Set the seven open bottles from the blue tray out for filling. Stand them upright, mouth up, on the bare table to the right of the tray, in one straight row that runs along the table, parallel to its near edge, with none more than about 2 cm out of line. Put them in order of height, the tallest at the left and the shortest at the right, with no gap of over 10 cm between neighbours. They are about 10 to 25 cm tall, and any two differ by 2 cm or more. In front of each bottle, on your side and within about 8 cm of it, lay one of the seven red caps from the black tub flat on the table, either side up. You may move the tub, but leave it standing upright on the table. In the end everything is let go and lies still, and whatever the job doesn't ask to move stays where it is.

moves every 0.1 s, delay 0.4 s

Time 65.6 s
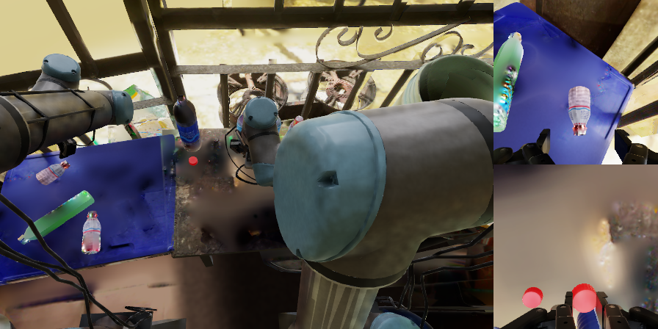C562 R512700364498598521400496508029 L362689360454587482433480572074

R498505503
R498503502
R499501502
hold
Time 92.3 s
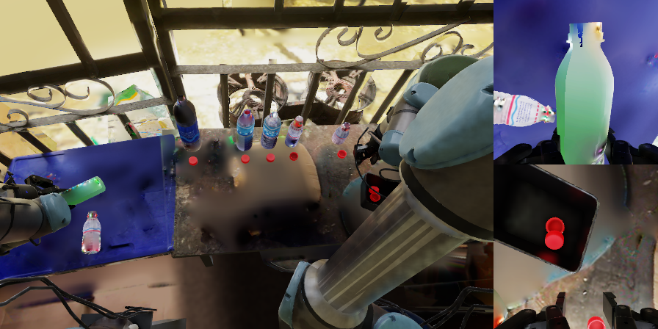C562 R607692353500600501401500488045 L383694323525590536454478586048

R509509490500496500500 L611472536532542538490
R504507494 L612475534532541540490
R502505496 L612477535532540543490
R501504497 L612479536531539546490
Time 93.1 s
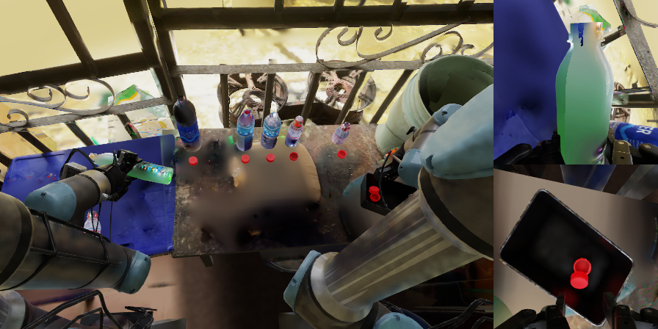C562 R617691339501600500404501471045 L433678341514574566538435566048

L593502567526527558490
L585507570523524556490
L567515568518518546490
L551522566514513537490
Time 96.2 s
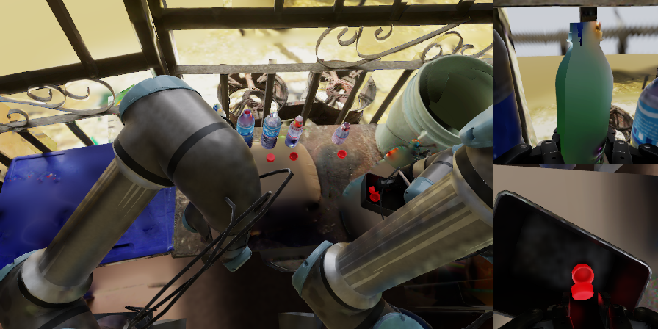C562 R619702337487597518401489490035 L486689383500537593600502499048

R499503499
R499502499
R500502499
R500502499
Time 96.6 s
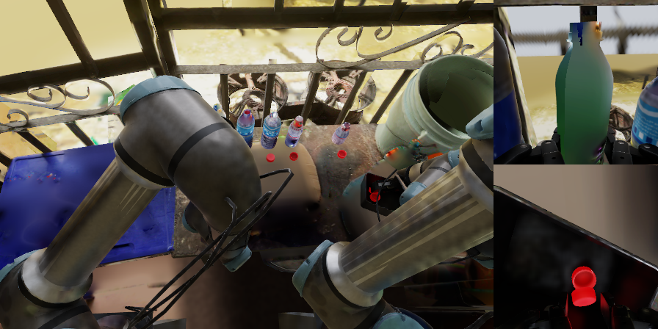C562 R619706337487597520401488491040 L486689383500537593600502499048

hold
hold
hold
R500502501 L501500500500500500527
R499504501 L501500500500500500527
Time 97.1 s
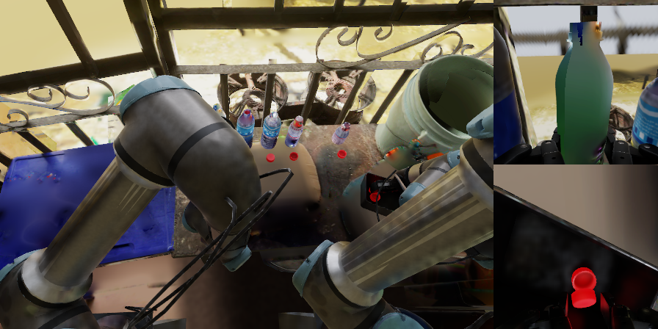C562 R619707337486597520401488491040 L486689383500537593600502499048

R499507502 L501500500500500500527
R498510503 L501500500500500500527
R498511503 L500500500500500500526
R498511503 L500500500500500500512
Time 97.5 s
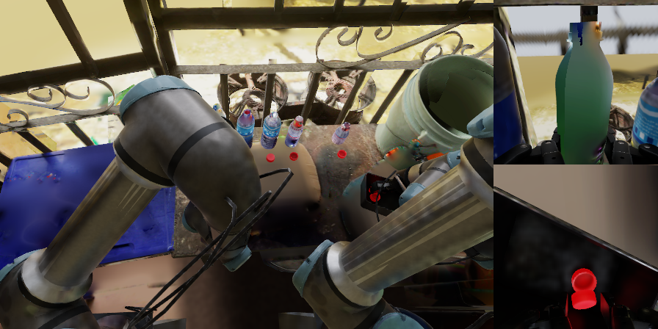C562 R619707337486597520401488491040 L486689383500537593600502499048

R498508502
R499505502
R499502502
hold
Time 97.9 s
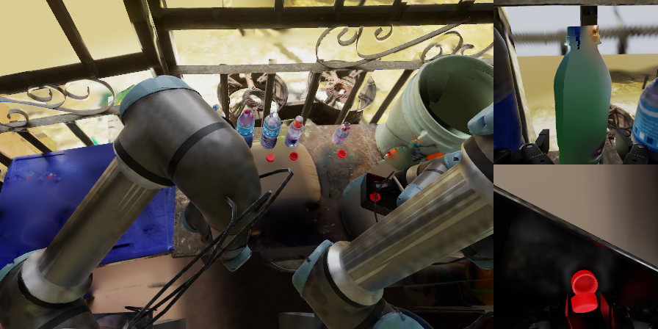C562 R619709337486597520401488491040 L486689384500537593600502499075

hold
hold
hold
R501499501500500500460 L500497495
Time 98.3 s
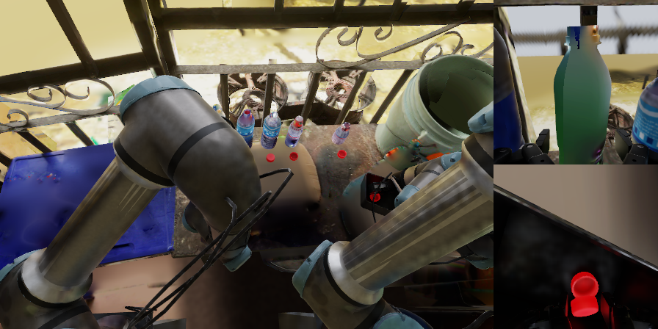C562 R618711337486597520401488491040 L486689383500537593600502499075

R501499501500500500460 L500494490
R501499500500500500460 L498487475498500499500
L497481463497500499500
R500499500500500500469 L484480449488501496500
R500499500500500500472 L471482439480502494500
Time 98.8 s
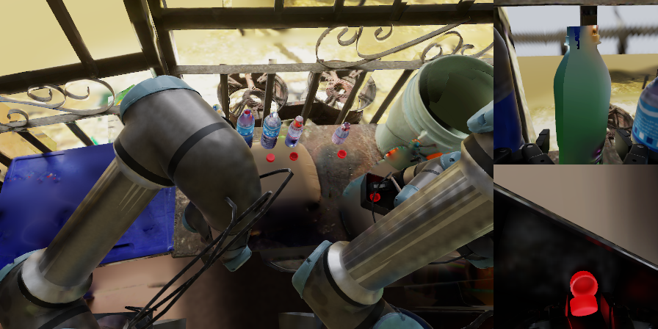C562 R618711338486597520401488491040 L486689383500537593600502499075

R501494499500500500472 L450490433466503490500
R502490498500500500472 L433497428455503486500
R502477495 L417504425445503484500
R503465493 L408509421439502483500
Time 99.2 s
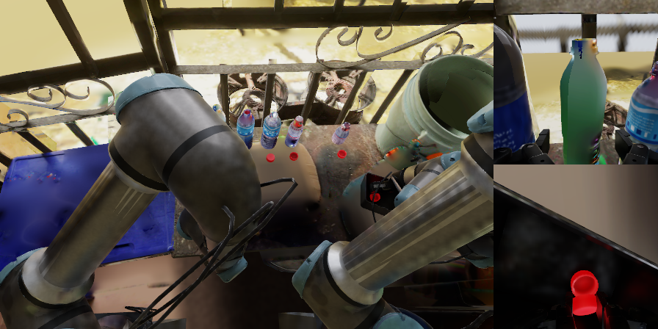C562 R618711338486597520401488491029 L485685376501541591600501499075

R490456492501500500490 L403510417435500484500
R476450492503499500490 L401509415433499484500
R450453495505499499490 L399507414431498486500
R428457499507498499490 L396504412428498487500
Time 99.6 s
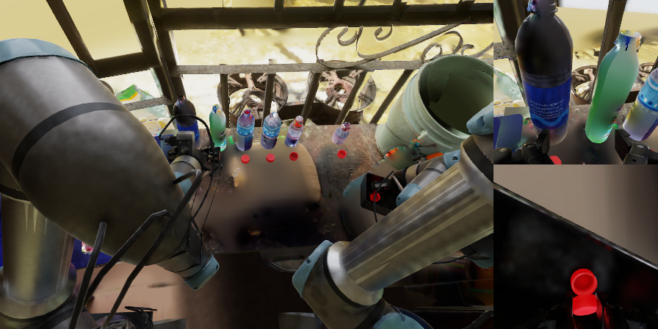C562 R619708337486597520401488491029 L470684361508568572600492497075

R409466503508498499490 L392502410425497488500
R396472507509498499490 L387500406421497490500
R389481512510498498490 L383497403418497491500
R385488515510497498490 L380496400415497493500
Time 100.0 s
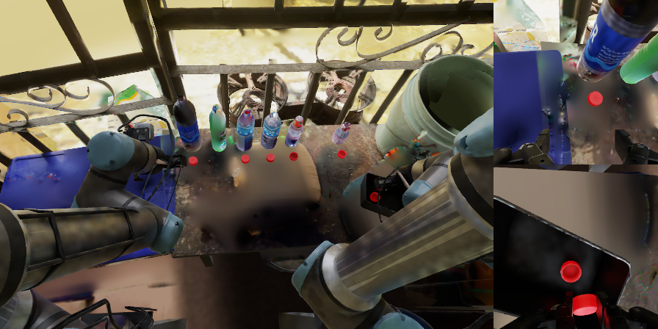C562 R614697336487597522401488490029 L449688345515594531599483503075

R383494518510497498490 L382497401416497495500
R382498520510497498490 L385498404417498497500
R381501521509498499490 L401502417429499498500
R380503521509498499490 L419507432441500498500
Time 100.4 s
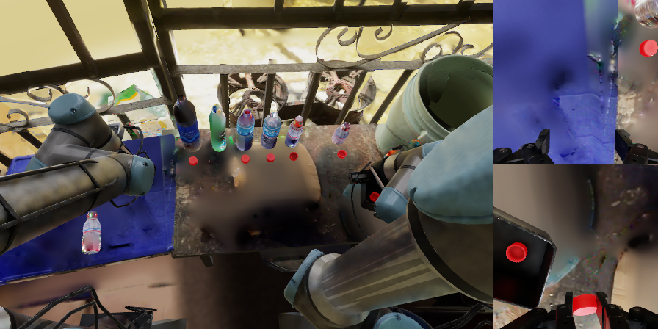C562 R590689339488595529401491488029 L428690330517597485598484513075

R380505520509498499490 L445508453460500498500
R380505521509498499490 L467510472476500498500
R380507519509498498490 L483508485487500499500
R380509517508498498490 L491505493494500499500
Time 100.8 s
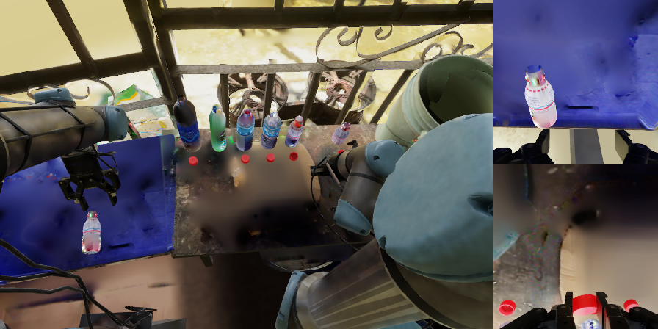C562 R563688345489593536401494485029 L403692311518573434598495521075

R380510516508498498490 L496503497497500500500
R380512514508498498490 L498502499
R389517516507499499490
R397522518507499499490
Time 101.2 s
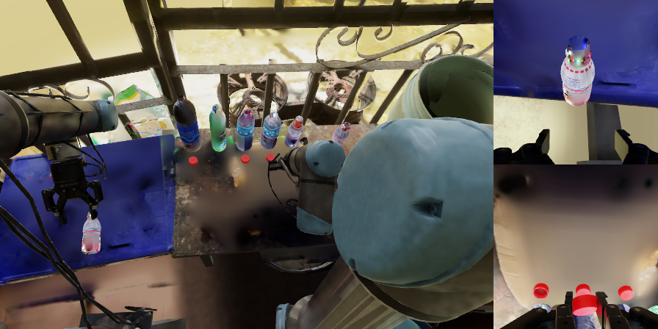C562 R534689351490590542402497483029 L393694302519553417598500522075

R419532522505499499490
R439540525504499499490
R460544524
R476544522
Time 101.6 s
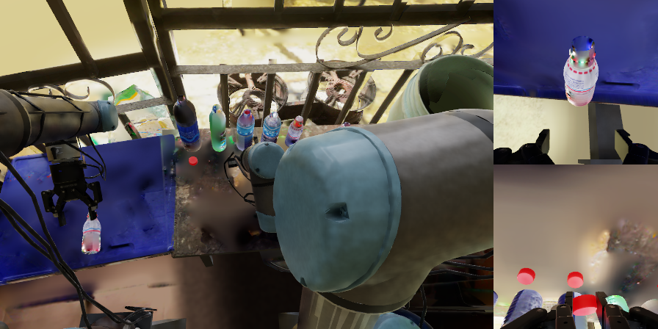C562 R506692356491587548402500481029 L392694302519551416598500522075

R487536516
R494527510
R497518506
R499511503
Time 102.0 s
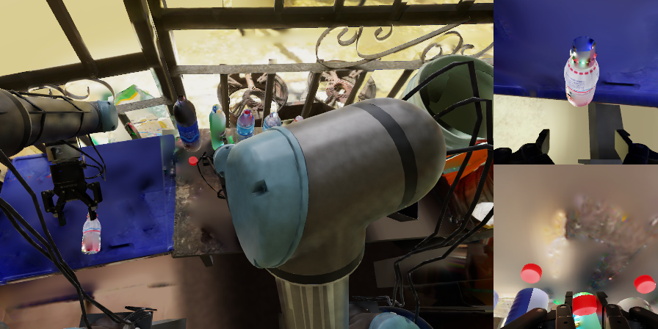C562 R490700362491586551402501480029 L392695302519551416598500522075

R500506501
R500504500
R500502500
hold
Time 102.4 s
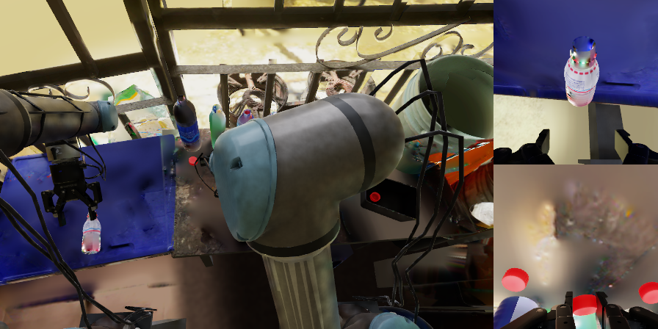C562 R488707365491585551402501480029 L392695302519551416598500522075

hold
hold
hold
hold
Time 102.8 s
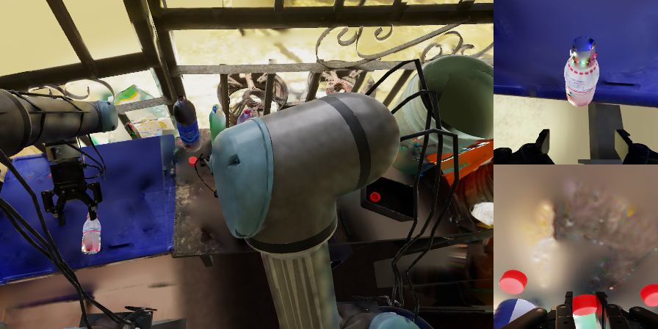C562 R488708365491585551402501480029 L392695302519551416598500522075

R500503500 L500505499498500499500
R501506500 L500510499496500499500
R501510500 L500524499493500498500
R501513501 L500536499491500497500
R501512501 L500547499491500497500
R501510501 L500554498492500498500
R501507501 L500550499494500498500
R501504501 L500544499496500499500
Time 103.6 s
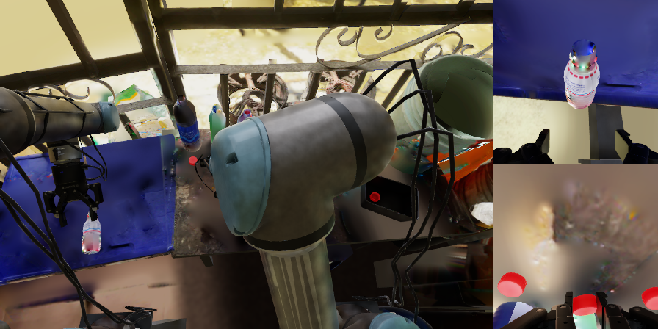C562 R488709365491585551402501480029 L392697302519549415598500522075

R501502500 L500532499
R500501500 L500523499
L500514499
L500509500
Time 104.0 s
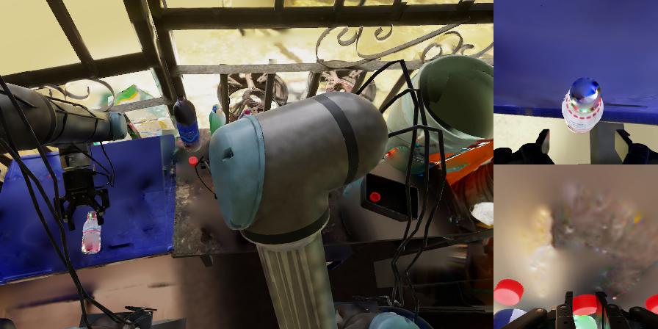C562 R488712365491585551402501480029 L392708302520542412598500522075

L500505500
L500503500
hold
hold
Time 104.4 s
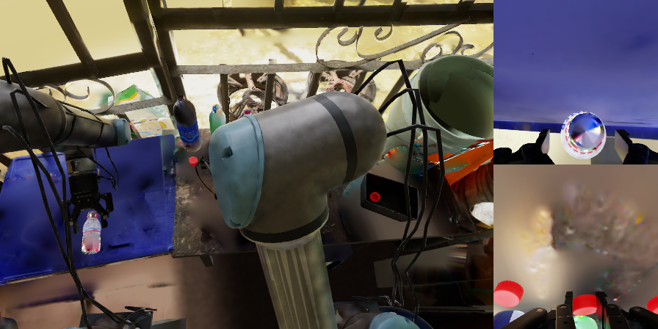C562 R488712365491585551402501480029 L392714301520541411598500522075

hold
R500500500500500500517 L500501500500500500460
R500500500500500500517 L500500500500500500460
R500500500500500500517 L500500500500500500460
R500500500500500500517
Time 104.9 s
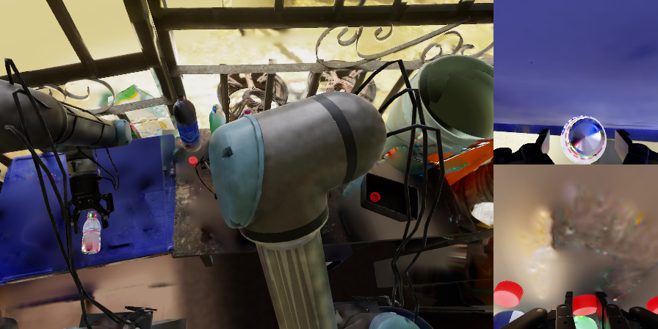C562 R488712365491585551402501480029 L392715301520541411598500522075

R500500500500500500517 L500499500500500500460
L500499500500500500460
L500499500500500500460
L500499500500500500460
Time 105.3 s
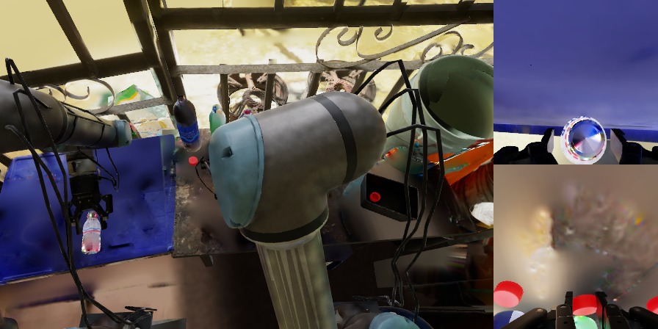C562 R488712365491585551402501480036 L392716301520541411598500522059

R501495500 L500493500500500500460
R501490500 L500487500
R510481498498503501500 L503474501500498502490
R520472496497505502500 L507462501500497505490
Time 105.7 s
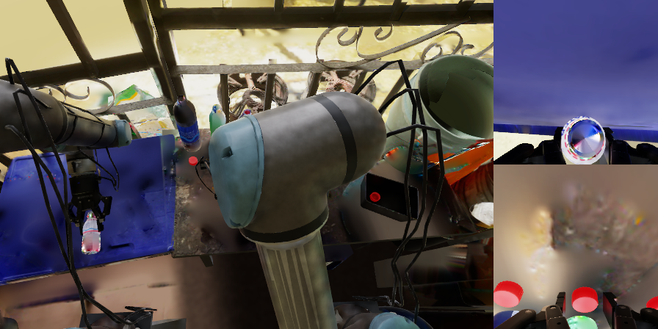C562 R488712365491585551402501480045 L392716301520541411598500522045

R544470490494510504500 L521456505501491515490
R564470486491514506500 L535454508501485524490
R585474481488519508500 L555460513501477536490
R600478478486522509500 L570467517501469546490
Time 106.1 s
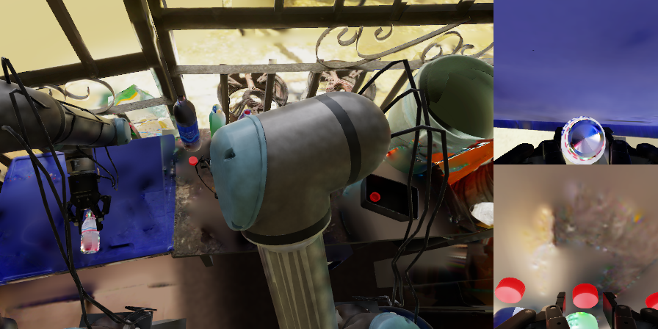C562 R489710365491586551402501481045 L392713302520541411598500522045

R609481475485525509500 L581473520500462552490
R614483473485526509500 L588478522500458555490
R616484472485527509500 L591480522499454555490
R617485472485528508500 L593481523498451555490
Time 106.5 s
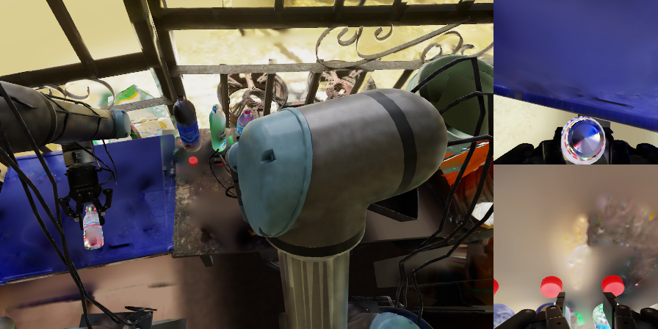C562 R502703363492588546400496491045 L400702303522546414593517533045

R617485472485528507500 L595481523497448553490
R616485471485528506500 L596482524497445552490
R616485471485528506500 L600483527496442550490
R616484471485529505500 L604484529496439549490
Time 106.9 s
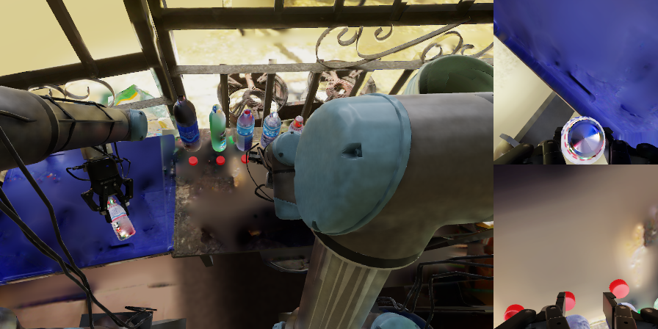C562 R529699356494593536402489514045 L420697308526558423561553560045

R617484471485529504500 L610486533495436547490
R617484471485529503500 L616488536494432547490
R618483473486529502500 L621489539493428545490
R619483473486529501500 L627489541493424544490
